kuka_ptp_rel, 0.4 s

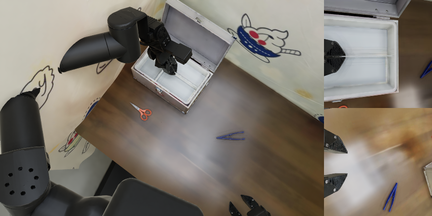R joints 26 -126 46 -143 -51 -13 -16, 194 -258 113, 29 44 -85, 85 -52 2, 39. L joints -67 45 -77 -91 9 30 -68, 488 151 116, -5 -37 -93, -99 13 0, 2. Camera 174 24 1085, 18 10 -98, 48 -88 0

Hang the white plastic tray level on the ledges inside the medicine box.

R: GRIP(40.0)
L: PTP_REL {A1 -0.56, A2 -1.69, A3 -0.40, A4 3.32, A5 0.27, A6 -0.73, A7 -2.45}
L: GRIP(0.0)
